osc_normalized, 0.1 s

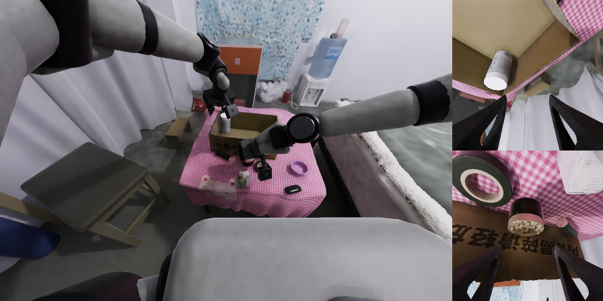R 433 -28 77, 56 15 -82, -28 96 -1, 71. L 581 101 171, 31 18 -93, -52 86 -1, 57. Base. Camera 65 59 461, 70 1 -72, 0 -100 -1

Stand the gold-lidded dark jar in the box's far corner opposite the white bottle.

[0.000, 0.000, 0.000, 0.000, 0.000, 0.000, -0.58, -0.040, 0.055, 0.021, -0.001, -0.006, 0.012, -0.29, 0.000, 0.000, 0.000]
